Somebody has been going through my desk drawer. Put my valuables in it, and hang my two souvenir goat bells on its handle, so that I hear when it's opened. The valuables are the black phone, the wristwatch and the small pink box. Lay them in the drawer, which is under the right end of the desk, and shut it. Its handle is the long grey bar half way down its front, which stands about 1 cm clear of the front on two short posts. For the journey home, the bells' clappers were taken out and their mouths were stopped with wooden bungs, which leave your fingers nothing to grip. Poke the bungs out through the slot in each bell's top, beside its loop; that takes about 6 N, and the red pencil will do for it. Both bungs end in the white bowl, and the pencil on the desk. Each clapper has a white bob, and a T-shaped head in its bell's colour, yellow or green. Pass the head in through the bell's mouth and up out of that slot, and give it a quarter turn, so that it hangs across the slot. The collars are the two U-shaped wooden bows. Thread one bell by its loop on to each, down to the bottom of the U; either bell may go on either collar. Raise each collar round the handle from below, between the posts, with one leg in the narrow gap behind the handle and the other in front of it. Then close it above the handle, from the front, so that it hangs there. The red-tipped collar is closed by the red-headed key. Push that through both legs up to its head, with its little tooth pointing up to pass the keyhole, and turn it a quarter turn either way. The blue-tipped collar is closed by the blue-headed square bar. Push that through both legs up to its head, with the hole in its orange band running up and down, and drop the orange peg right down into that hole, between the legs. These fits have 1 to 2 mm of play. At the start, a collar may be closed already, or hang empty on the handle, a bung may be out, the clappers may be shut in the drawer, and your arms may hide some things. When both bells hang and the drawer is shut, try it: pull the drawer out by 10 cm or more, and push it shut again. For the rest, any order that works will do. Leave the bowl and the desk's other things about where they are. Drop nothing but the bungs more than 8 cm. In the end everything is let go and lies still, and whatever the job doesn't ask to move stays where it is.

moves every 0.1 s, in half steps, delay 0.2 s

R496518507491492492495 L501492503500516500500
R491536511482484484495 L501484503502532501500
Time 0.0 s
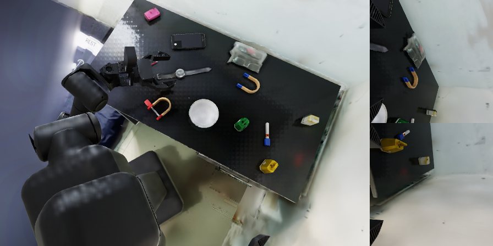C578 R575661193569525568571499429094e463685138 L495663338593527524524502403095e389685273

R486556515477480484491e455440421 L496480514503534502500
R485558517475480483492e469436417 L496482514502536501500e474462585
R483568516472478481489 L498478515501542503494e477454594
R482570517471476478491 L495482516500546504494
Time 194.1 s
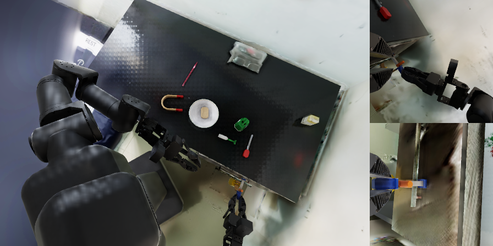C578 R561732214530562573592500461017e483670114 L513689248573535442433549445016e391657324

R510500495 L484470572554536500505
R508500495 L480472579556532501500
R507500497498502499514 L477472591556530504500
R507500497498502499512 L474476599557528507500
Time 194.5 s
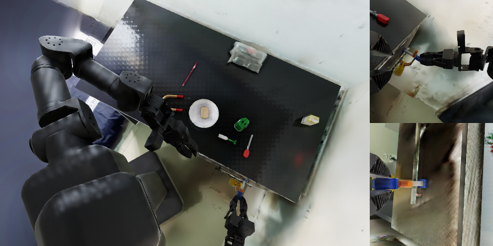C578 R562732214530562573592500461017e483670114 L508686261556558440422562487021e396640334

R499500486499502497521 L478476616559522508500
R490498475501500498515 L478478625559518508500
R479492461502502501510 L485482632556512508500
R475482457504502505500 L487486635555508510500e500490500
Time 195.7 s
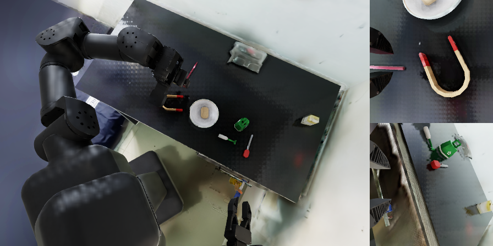C578 R555699218526542587579542456045e473674118 L499687337519595525414504551028e405638338

R487406574512494512506 L503494502e499476506
R484418584504486509505 L502494501
R476442600492478502508 L503496499
R474460608483474497506e662456508 L504496500
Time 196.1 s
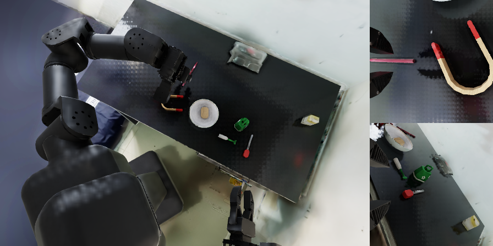C578 R551679232519536592573558463050e486683132 L500690343517594530413500550028e407639339

R476484612480482490508e643450512 L503496502
R488510608474492484505 L502496501e500482504
R497522608477506476507 L502496501e499480506
R515530605479518469505 L502494501
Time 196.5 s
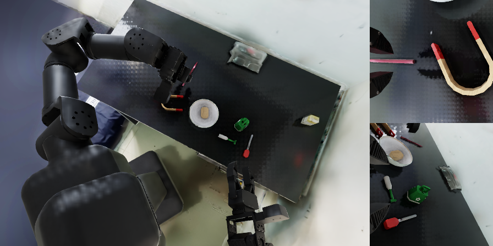C578 R547673254510546588579550465058e512680140 L500690342517594529413500550028e407638339

R518542605481526465506 L503494499
R527548601482534461505 L503494499
R524554599480536460506 L502496501
R526556598480538460505 L502496501
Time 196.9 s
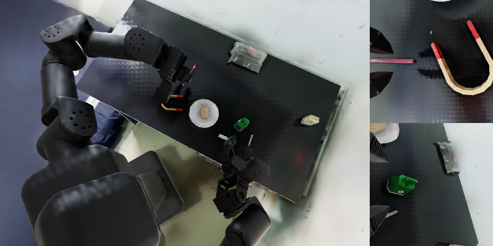C578 R554680275538554575580523444064e519682160 L500690342517594530413500550028e407636339

R507536561488520478500 L503496499
R489516522e508494514 L503496499
R504500498e515494495 L503496499e501488503
R506502499 L503496499e501488503
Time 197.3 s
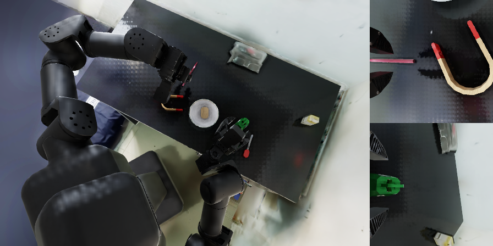C578 R557689290562550560569500428069e514685178 L500690343517594530413500550028e407636339

R503502499 L502494501
L502494501
L502496501
L504496500
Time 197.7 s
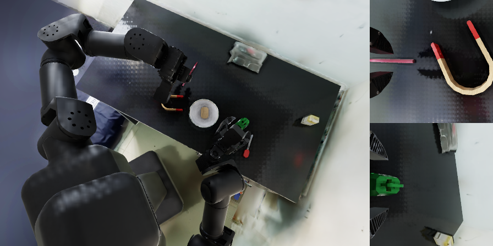C578 R558689290563550560569500428069e516684177 L500689342517594530413500550028e407635340

L503496499
L502496501
L502496501
L502496501
L502496501
L502496501
L503496499
L503496499
L502496501
L502496501
L502496501
L502496501
L503496499
L503496499
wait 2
R507516504500504500500 L503516502
R513530510500508500500 L507534504
R505526510 L501532503
R501522510501502503500e515492498 L499526502
R505520510502504501500e520490498 L502526504
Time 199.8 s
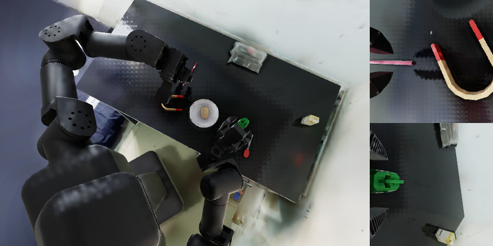C578 R560692291565550557566499425069e515684178 L501692343518594530414500550028e407636339

R507522507 L501528503
R505516508498502499490 L499522502499502502496
R506514506498502499490 L499518502
R503510507500500500492e517490499 L501516503
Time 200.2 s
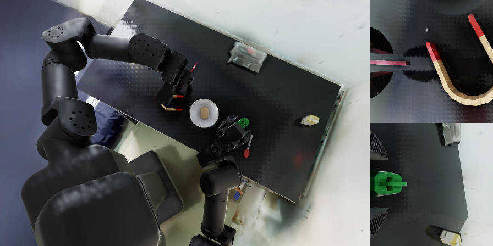C578 R561696292566550556564500424068e518683177 L501697343518594530414500550027e408638339

R501508506e522488495 L499516502
R505508503499500497492 L499514502502500501495
R501510506500500500492 L499516502
R500510504500500500494 L499514502
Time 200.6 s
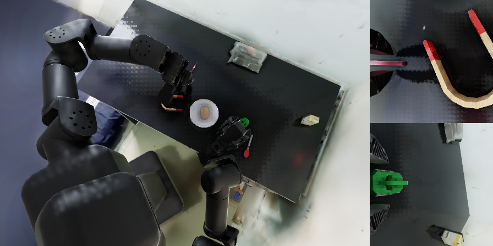C578 R563698293567550555564500423059e520681177 L502699344518594530414500551024e408638339

R500504504500500500484e511494497 L497508501e499492502
R495502504500498500486e511492497 L497504501e499492502
R500500500500498500489
R497500501500500500495
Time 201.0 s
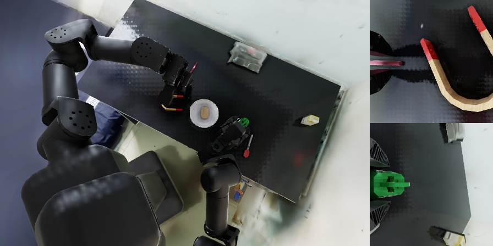C578 R563699294567550555564500423047e521681177 L502701344518594530414500551020e408638339

hold
hold
hold
hold
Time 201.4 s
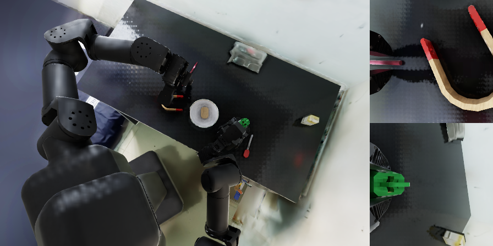C578 R563700293567550555564500423040e521681177 L502701344517594530414500551020e408638339

R499500502500498500460 L500504500500500500492
R499500502500498500460 L500502500500500500492
R500500500500500500461 L498502499499500502494
hold
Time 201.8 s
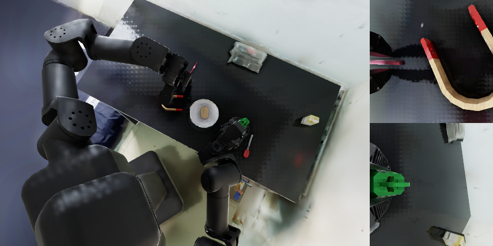C578 R563699294567550555564500423040e521681177 L502701344518594530414500551017e408638339

L501504498
L501504498
L499504497
L499504497498500499486
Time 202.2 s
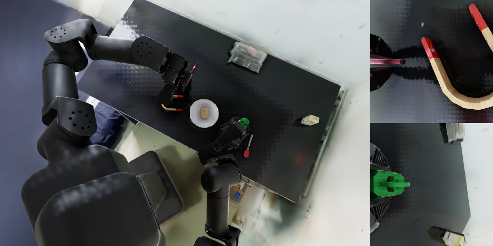C578 R563699294567550555564500423040e521681177 L501701344517594530414499551013e408638339

L499504497498500499486
L500504496500500500492
L500504496499500502494
L500504496497500501494
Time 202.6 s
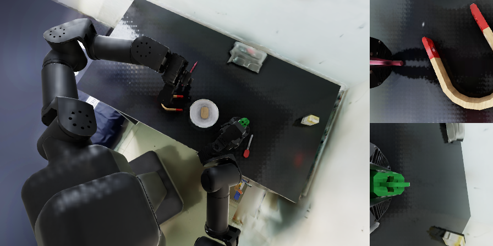C578 R563700294567550555564500423040e521681177 L501701345517594530414500550006e408638339

L500504496498502499494
L500504496
L499504497
L499504497
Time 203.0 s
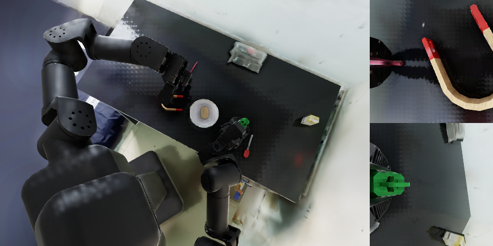C578 R563700294567550555564500423040e521681177 L502701345518594530414500551006e408638339

L499504497
L499504497
L499504497
L499504497
L499504497
L499504497
L499504497
R500470500 L500476496
R500440500 L500448496
R478418510503488499490 L510426492494496494494
R455418517503476499490 L518424483485492491494
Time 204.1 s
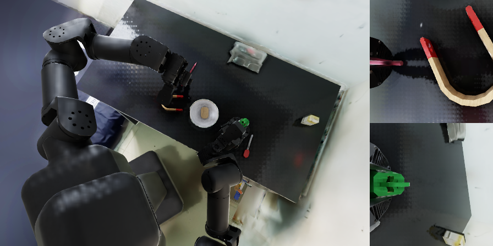C578 R562697293566551554564499423040e522680178 L501699344517594529414499551006e408637339

R422426520506460499490 L527422467470482484494
R399432523506448499490e542470486 L535418458457472478494
R385460523503444499490e538470484 L535410465453470481494
R383480527504442498490 L535404474454470483494
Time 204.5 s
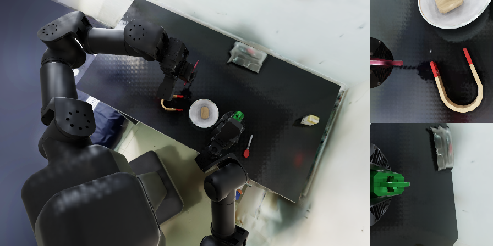C578 R549682297552551569580501439040e527676178 L504684337522597513410515541006e408634340

R377514525503440499490 L533398480453468485494
R379532525503440499490 L531394479451470489494
R430526511500466500490 L531394477448476494494
R484506500498494499490 L531396472445478494494
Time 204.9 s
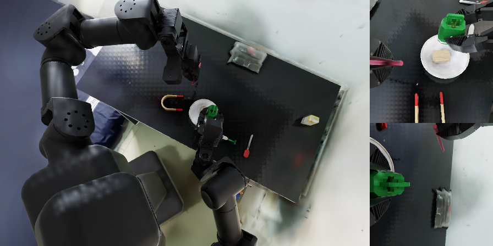C578 R523681303517548586598503480040e533672175 L510665330531594484406533511006e409632341

R503496499 L533402466444482496494e532496505
R499496502 L529410461443486500494e535494505
R499496502 L530424455444488508494
R499496502 L528436447444492510494
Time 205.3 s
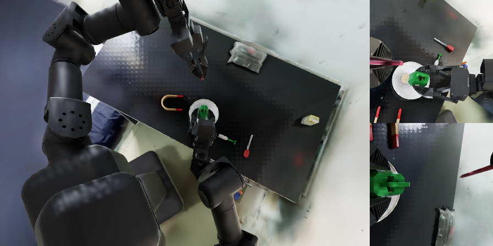C578 R518683303510549587599502488040e533671175 L516646322537579452407533482006e415633341

L526452439446494516494
L525464436447494521494
L522486434454496526494
L517504438459498529494e533510497
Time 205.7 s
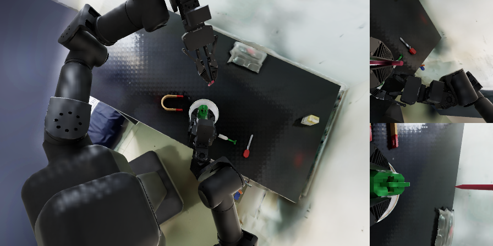C578 R518683304510549587599502488040e533671175 L521635310533557425406511467006e424636341

L511520462475500518494e511506497
L506534487491500506494
L500522496
L498508499
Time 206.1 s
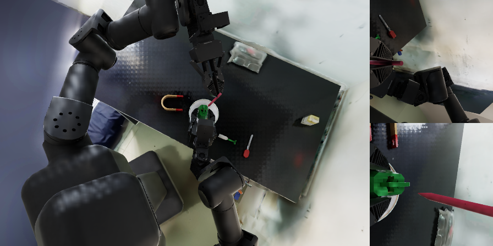C578 R518683304510549587599502488040e534671175 L524637300527542413407488466006e430639341

hold
L500496500
L500496500
L500496500
L500496500
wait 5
L499510502
L499520502
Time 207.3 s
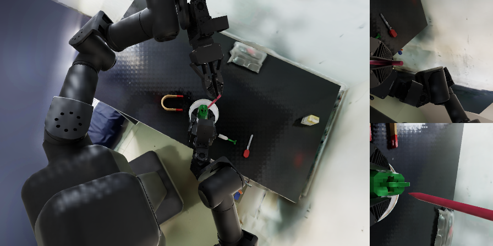C578 R518683304510549587599502488040e534671175 L524639300527542413407488466006e429640340

L498528503
L498526503
L498522503
L499514502
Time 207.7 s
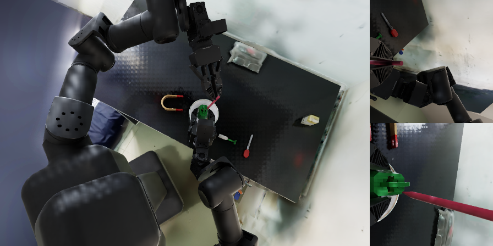C578 R518683304510549587599502488040e534671175 L524642300526541413407488466006e428641340

L499512502
L499514502
L499516502
L499518502
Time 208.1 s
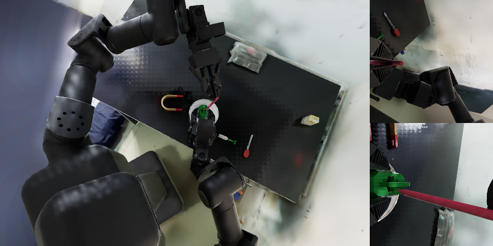C578 R518683304510549587599502488040e534671175 L523644300526541413407488466006e427641340

L501514503
L501508503
L501506503e493492503
L501506503e493492503
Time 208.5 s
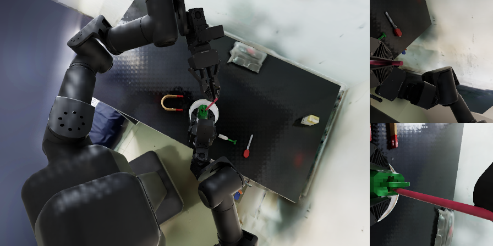C578 R518683304510549587599502488040e534671175 L523646300526541413407488466006e426642340

L501504503
hold
hold
L500506500501496503494
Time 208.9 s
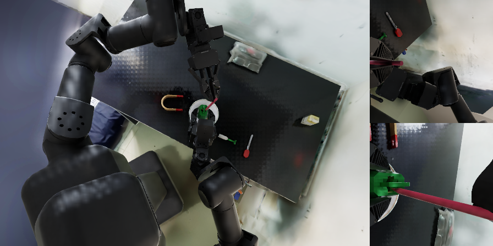C578 R518683304510549587599502488040e534671175 L523647300526542413407488466006e425641340

L500510500
L496516500
L497518501
L497518501
L497520501
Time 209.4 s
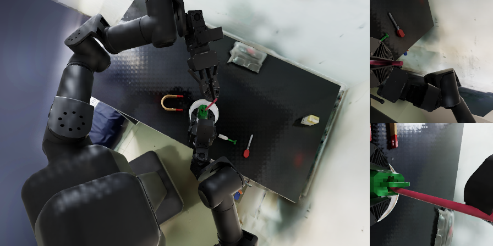C578 R518683304510549587599502488040e534671175 L523649300527542414407487464006e424641340

L497522501
L497522501
L497520501
L496520502
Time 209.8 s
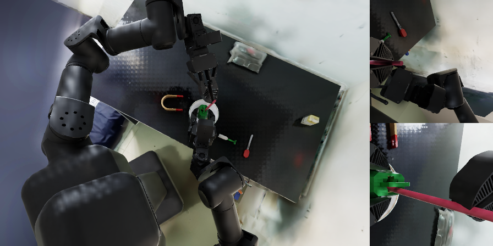C578 R518683304510549587599502488040e534671175 L523652300527542413407487464006e423642340

L496522502
L496522502
L497522501
L497520501
